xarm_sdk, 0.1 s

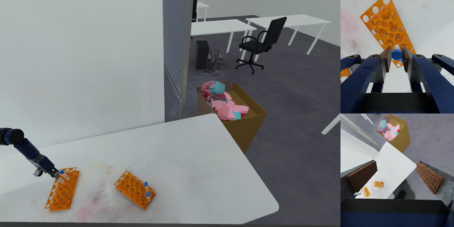R 249 -499 711, 57 2 -82, -49 -79 -36, 75. L 412 607 149, 1 1 -100, 36 93 1, 20. Base. Camera 17 0 972, 73 0 -68, 1 -100 0
right.set_servo_cartesian([249.1, -499.4, 711.0, -156.0, -26.3, -43.2])
right.set_gripper_position(850)
left.set_servo_cartesian([411.5, 606.6, 148.6, 179.6, 0.3, 158.8])
left.set_gripper_position(224)
base.move(0.0, 0.0, 0.0)

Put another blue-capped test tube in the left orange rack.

right.set_servo_cartesian([249.1, -499.6, 711.1, -156.0, -26.2, -43.3])
left.set_servo_cartesian([412.3, 606.2, 137.3, 179.6, 0.3, 158.8])
left.set_gripper_position(78)
